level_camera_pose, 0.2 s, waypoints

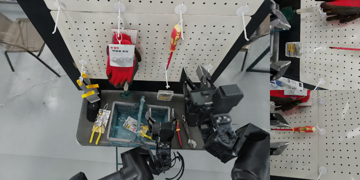R 164 471 293, -15 9 98, 99 2 15, 39. L 102 717 266, 5 24 97, 100 -1 -5, 83. Camera 1060, 0 90 45, 100 1 0
R541618323485509598599502515039 L526679316505524597600499495083

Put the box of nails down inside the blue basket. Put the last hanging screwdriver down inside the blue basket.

R536612326484506598599502516040 L531679317503521598600500497084
